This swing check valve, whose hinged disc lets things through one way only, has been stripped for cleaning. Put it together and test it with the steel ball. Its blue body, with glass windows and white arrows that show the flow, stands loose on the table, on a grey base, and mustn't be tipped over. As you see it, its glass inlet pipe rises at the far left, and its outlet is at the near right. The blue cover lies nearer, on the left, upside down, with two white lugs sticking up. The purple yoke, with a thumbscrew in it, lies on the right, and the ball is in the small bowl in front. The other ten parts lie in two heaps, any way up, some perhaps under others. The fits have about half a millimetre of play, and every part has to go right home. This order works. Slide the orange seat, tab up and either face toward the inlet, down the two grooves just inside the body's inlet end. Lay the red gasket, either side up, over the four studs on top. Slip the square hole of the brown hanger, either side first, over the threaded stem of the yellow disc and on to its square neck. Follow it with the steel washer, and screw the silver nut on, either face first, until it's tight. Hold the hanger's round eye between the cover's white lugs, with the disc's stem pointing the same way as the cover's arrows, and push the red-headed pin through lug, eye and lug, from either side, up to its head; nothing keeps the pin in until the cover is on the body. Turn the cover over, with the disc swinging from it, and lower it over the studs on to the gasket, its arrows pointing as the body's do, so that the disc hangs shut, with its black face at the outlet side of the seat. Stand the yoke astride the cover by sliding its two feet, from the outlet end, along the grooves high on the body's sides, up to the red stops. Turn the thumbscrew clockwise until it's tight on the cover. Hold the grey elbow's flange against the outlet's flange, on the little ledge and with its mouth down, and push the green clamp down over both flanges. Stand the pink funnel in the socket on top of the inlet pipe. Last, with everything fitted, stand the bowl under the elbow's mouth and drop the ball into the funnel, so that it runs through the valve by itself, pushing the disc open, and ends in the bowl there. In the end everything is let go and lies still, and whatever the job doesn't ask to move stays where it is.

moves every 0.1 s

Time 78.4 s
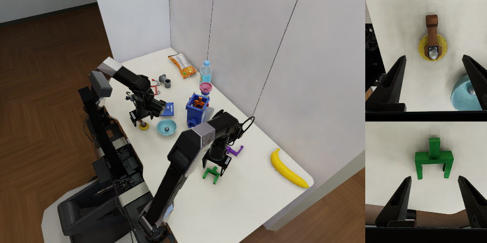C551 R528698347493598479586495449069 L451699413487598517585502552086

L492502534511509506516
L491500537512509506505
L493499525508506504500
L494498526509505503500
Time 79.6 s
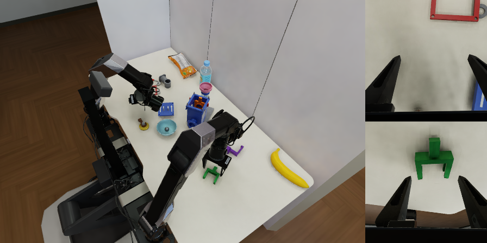C551 R528698347493598479586495449069 L446696447485577562597500523096

L502500523509503502500
L506501532513506503500
L503502525510503503500
L504505521507501502500
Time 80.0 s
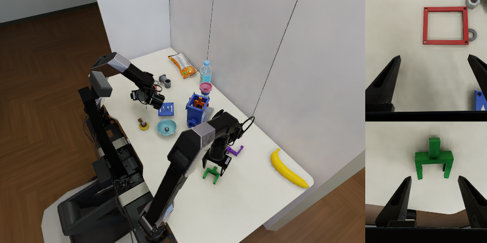C551 R528698347493598479586495449069 L448696458487567574598500517096

L507507521508503502500
L506508521507502502500
L504507517506501501500
L503505512504500500500
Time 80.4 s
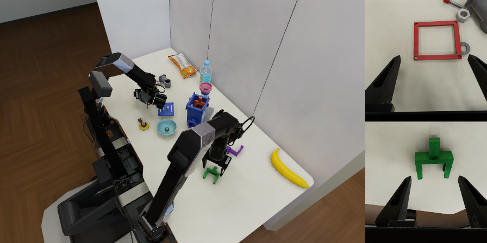C551 R528698347493598479586495449069 L450697464489560579599500514096

L502506509
L502506509502500501500
L502506509
L501506507
